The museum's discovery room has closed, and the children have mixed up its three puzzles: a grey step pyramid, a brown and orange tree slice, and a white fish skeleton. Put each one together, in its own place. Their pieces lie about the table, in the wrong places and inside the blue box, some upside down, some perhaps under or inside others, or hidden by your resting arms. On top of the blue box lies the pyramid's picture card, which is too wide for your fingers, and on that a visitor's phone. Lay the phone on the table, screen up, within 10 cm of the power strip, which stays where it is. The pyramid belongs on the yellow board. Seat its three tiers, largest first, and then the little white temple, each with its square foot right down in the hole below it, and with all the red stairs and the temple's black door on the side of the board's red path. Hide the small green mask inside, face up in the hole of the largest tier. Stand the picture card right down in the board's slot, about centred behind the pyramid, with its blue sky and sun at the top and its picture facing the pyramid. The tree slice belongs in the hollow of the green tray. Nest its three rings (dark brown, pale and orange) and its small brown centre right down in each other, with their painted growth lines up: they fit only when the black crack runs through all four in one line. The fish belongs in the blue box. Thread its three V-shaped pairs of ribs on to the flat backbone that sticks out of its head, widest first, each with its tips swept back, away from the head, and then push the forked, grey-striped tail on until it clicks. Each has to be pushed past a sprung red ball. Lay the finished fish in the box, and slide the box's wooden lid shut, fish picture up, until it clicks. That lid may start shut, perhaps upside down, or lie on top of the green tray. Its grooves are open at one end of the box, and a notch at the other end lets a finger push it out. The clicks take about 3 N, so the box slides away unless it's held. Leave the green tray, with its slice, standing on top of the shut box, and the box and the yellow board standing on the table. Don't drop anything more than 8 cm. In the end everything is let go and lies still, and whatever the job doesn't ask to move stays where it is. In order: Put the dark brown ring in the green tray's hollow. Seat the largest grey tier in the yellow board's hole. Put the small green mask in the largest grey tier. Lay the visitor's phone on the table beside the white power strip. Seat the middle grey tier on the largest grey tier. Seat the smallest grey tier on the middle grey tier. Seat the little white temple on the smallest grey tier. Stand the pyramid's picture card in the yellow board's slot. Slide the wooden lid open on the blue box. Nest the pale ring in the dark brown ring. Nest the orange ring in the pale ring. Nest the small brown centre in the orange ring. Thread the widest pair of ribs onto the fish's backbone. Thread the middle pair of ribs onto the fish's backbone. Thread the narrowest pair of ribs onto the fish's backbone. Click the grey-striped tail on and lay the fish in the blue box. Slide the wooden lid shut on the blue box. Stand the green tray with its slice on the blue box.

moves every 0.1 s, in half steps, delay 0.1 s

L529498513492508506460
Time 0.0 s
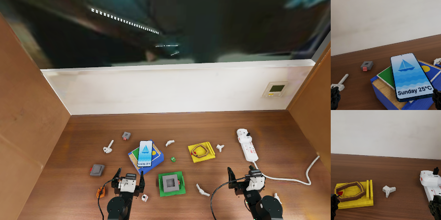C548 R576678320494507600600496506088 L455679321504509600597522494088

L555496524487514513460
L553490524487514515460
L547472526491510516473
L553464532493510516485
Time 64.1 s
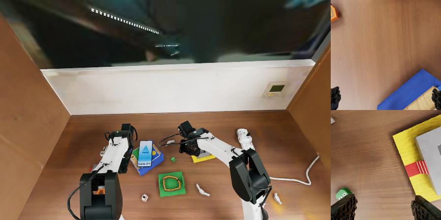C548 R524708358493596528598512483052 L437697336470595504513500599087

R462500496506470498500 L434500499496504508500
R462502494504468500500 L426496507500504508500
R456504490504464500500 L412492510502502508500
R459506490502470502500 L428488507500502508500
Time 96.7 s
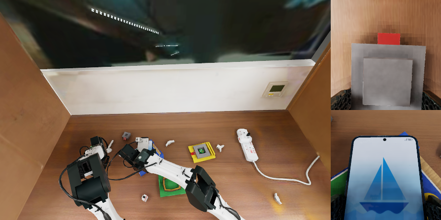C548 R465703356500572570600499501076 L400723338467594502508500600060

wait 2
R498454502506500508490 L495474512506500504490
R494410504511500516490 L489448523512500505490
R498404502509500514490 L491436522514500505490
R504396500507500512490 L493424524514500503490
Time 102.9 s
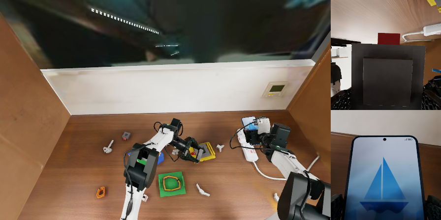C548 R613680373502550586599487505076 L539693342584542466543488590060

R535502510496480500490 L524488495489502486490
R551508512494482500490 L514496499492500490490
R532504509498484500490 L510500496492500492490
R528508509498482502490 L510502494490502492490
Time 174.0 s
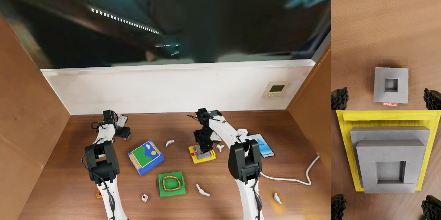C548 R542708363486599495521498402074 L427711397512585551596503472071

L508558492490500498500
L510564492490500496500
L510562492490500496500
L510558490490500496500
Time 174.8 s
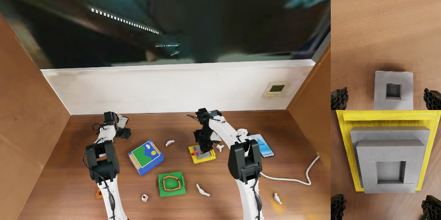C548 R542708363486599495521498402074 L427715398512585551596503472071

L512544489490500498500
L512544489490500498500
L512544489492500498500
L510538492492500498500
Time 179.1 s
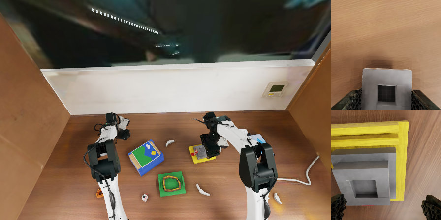C548 R551707357488599502516504401074 L428718397513587548596501472041

R569492439512516491500 L502428510512504501490
R573488441512516489500 L516414505512512503490
R573484443514516489500 L528396499512518503490
R571486443516516489500 L540380500514524503490
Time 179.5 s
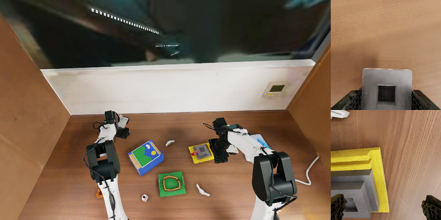C548 R561706348491599508509509401074 L429713396513588546596501471041

R567488443514514489500 L560392495516526501490
R566490445512514491500 L575414487514528499490
R562492449512512491500 L585442472506528498490
R544496464508508492500 L590462464502528498490
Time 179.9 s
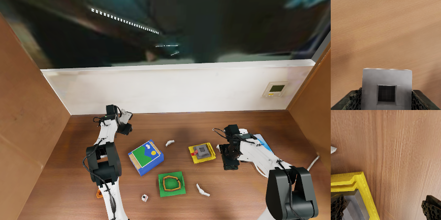C548 R572705340496599515500515401074 L437700395517586548592503461041

R527500479502502494500 L592472462500528498490
R516504491500500494500 L588472464502526498490
R512504491 L591468466504526498490
R508504492 L590468464504526498490
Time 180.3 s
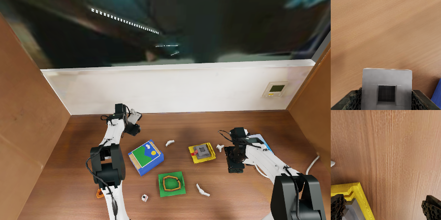C548 R576705337499599517498517401074 L451697390523587544586503449041

R506504492 L588472464504526496490
R506504492 L588476464502526496490
R506504492 L588480462502526496490
R504504494 L588482462502526498490
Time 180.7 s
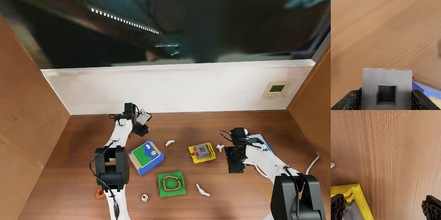C548 R576705337499599517498517401074 L463694387528587541580503440041

R502500496 L590482462502526496490
L590482462502526496490
R500496500 L586484462502524496490
R500494502 L587492468502524496490
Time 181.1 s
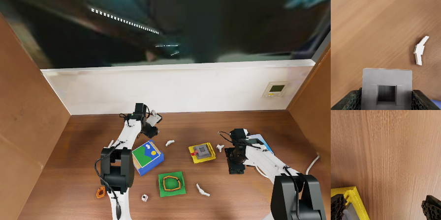C548 R577706336500599516498516401074 L479693383533587537571503430041

R500496502 L589500472500524496490
L589506476500524496490
L591506476500526496490
L591506476500526496490
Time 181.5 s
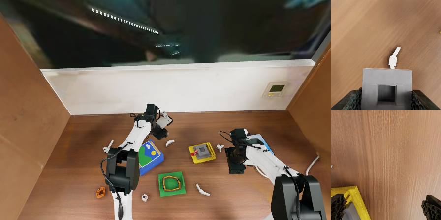C548 R577706336500599517499517401074 L493693379537587533563503422041

L589508478500524498490
L591510478500524498490
L591512478498524498490
L587514478498524498490
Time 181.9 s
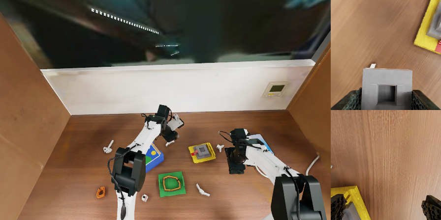C548 R577706336500599517499517401074 L508693374541587528553503415041

L587514478500524496490
L587514478500524496490
L589514476498526496490
L591516476498526496490
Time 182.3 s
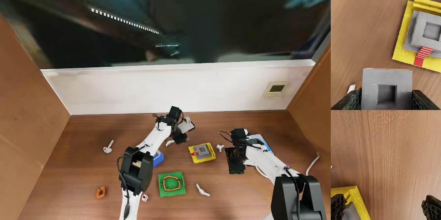C548 R577706336500599517499517401074 L521694370543587523542503410041

L591518476500526496490
L589520476500524498490
L585526474498524498490
L577530478498522498490
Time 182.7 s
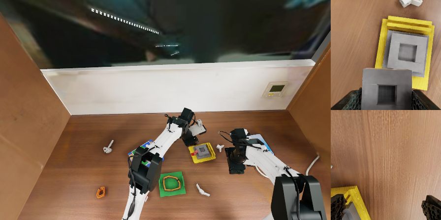C548 R577706336500599517498517401074 L535695366546587518531503405041

L563532483498520498490
L551530486498518496490
L540522488498514496490
L526524493498510496490
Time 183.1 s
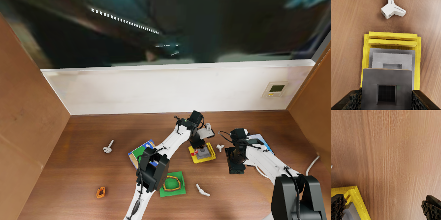C548 R577706336500599517498517401074 L545699364547587514523503403041

L516526495498506498490
L510532496
L508536496
L504544492494504500490
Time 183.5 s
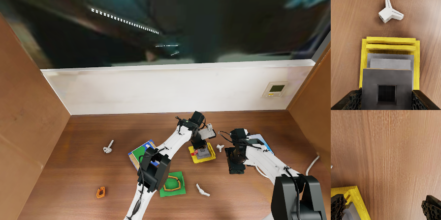C548 R577706336500599517498517401074 L546700364548587514522504403041

L499552488492502504490
L499552488492502504490
L499550488492502502490
L499548488492502502490
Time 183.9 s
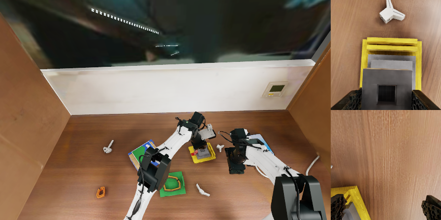C548 R577706336500599517498517401074 L547701364548586514522504403041

L499542488492502502490
L502538490492502502490
L502538490492502502490
L502538490494502502490
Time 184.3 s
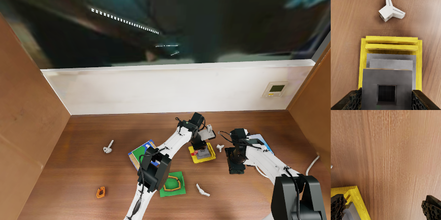C548 R577706336500599517498517401074 L546702364548587514522503403042

L502530490494502502490
L502518490
L502506494
L502500496
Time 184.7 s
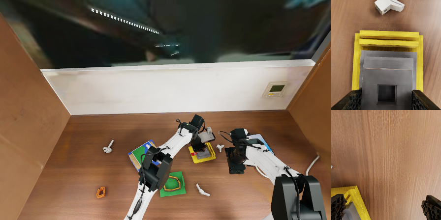C548 R577706336500599517498517401074 L546707363547588512522502402042

hold
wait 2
L500506500
L502512502
L502518502
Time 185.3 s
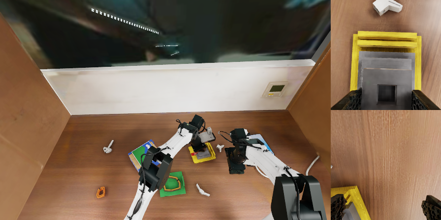C548 R577706336500599517498517401074 L547707363547588511521501402042

L502518504
L502516502
L502508502
L502504502
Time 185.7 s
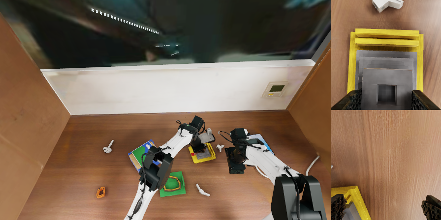C548 R577706336500599517498517401074 L547709363547588511521500402042

L502502504
L502502504
L502502504
hold
hold
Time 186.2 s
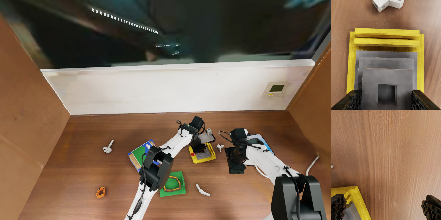C548 R577706336500599517498517401074 L547710363547588511521501402042

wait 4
L500500500
L500502500
L500506498
L498508496
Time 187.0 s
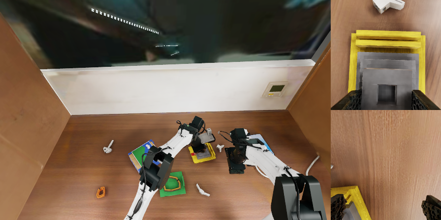C548 R577706336500599517498517401074 L547710363547587511521501402042

L498508496
L498504496
hold
hold
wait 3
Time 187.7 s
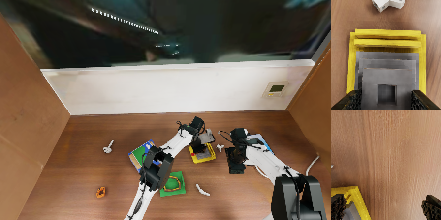C548 R577706336500599517498517401074 L547710363547588511521501402042

hold
hold
L500502500
L500504502
L498504502
hold
L500504502
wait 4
L500502502500500500514
L500500502500500500513
L500500502500500500509
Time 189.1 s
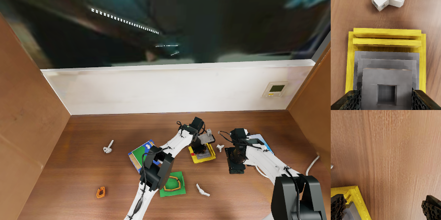C548 R577706336500599517498517401074 L547711363547588511521501402049

hold
L500496502
L500496502
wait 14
L493474512504498498500
L489450523508496496500
L487436521510498496500
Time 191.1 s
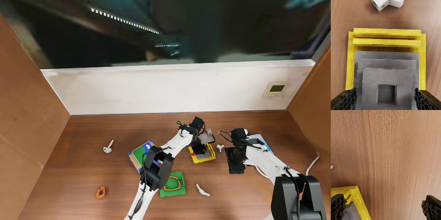C548 R577706336500599517498517401074 L547710363547588511521501402054

L483430515510500496500
L477424513508498498500
L477412513510496498500
L470418491512502503500
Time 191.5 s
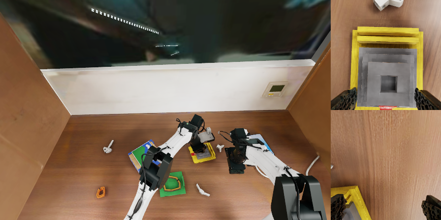C548 R577706336500599517498517401074 L545707363545589509521500402054

L456434464513508511500
L445450444511514518500
L450468448509512518500
L442480451509514524500
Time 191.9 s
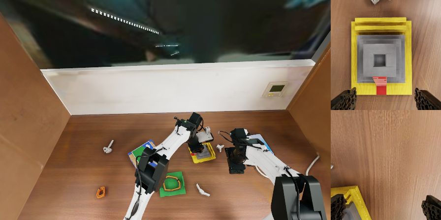C548 R577706336500599517498517401074 L541700359542590509517502402054

L433488445509516528500
L425484439509518532500
L423480439511520532500
L423480439513520531500
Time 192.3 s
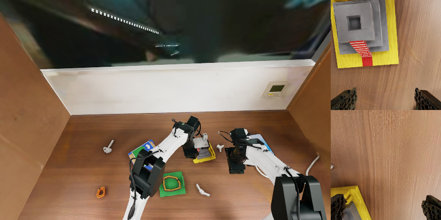C548 R577706336500599517498517401074 L530701350529596506509503400054

L421486440513520531500
L419490440513520531500
L419492440511520532500
L417492440511520532500
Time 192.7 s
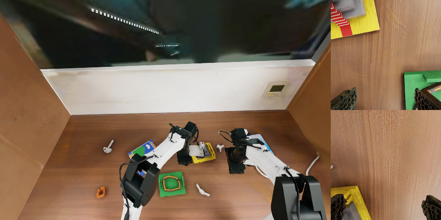C548 R577706336500599517498517401074 L519701341515599506498507400054

L417494440512520534500
L417496438512520534500
L417498440512520534500
L415500440512520534500
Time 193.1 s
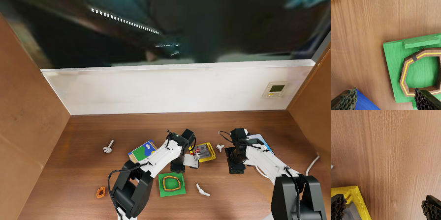C548 R577706336500599517498517401074 L508701331501600507487507401054

L413500442512520534500
L413500442512518534500
L413502442512518534500
L413504442510518534500
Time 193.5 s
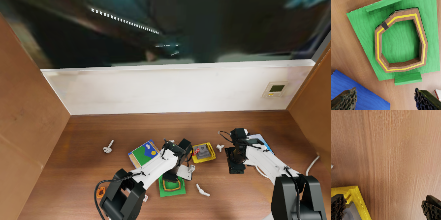C548 R577706336500599517498517401074 L497702322487599510476507403054

L413506444510520534500
L413508446512520534500
L411512446514520533500
L420510454515518531500
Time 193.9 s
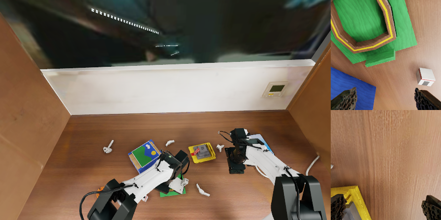C548 R577706336500599517498517401074 L487704314475596513467505406054

L428514461513518529500
L437516469513516527500
L443518473511514524500
L449514478511512520500
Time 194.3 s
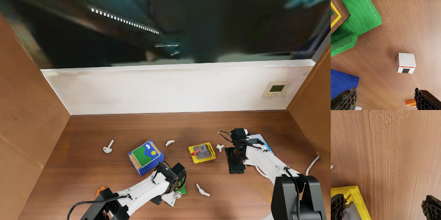C548 R577706336500599517498517401074 L476707305462591519458501409054

L455510482511510516500
L463508486511508514500
L472510491508504510500
L478514495506502508500
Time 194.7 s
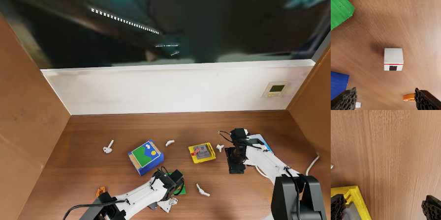C548 R577706336500599517498517401074 L471709302458588522454500411054

L480516495506500506500
L478520493504500506500
L478522491502498508500
L478518491502498508500
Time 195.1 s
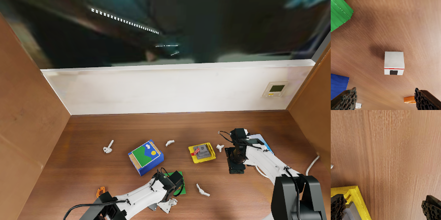C548 R577706336500599517498517401074 L471711302458588523454501411054

L478514491502498508500
L478510493502500506500
L480508493502498506500
L480508493502498506500
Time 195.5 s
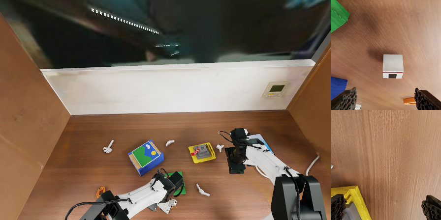C548 R577706336500599517498517401074 L471713302457588523454500411054

L484504497504498506500
L490500498
L494498502
hold
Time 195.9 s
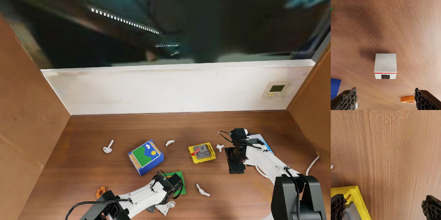C548 R577706336500599517498517401074 L469713301455586523454499411054

hold
hold
hold
hold
